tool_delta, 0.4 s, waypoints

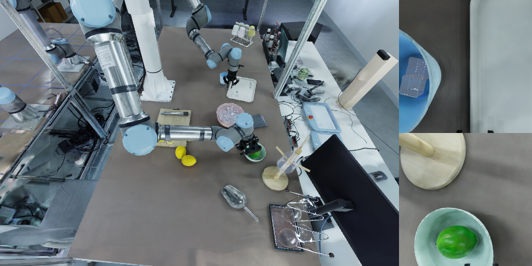R 295 898 528, 29 95 8, -92 30 -25, 25. L 266 978 1193, 0 100 1, 96 1 -30, 30. Camera 1008, 0 81 58, 100 -1 0

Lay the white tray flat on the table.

R500500500500500500501 L499500516500500500499
